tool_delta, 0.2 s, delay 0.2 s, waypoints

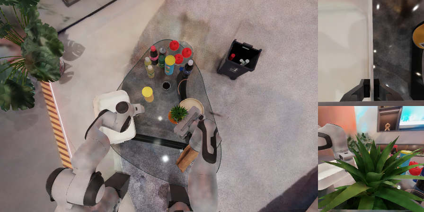R 107 1034 113, -70 38 60, 66 1 76, 44. L -216 1173 140, -1 100 0, 98 0 22, 5. Camera 1234, -2 99 16, 100 2 0

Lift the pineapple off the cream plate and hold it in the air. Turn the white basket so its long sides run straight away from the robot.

R509469508499499500456 L470498500499499523495
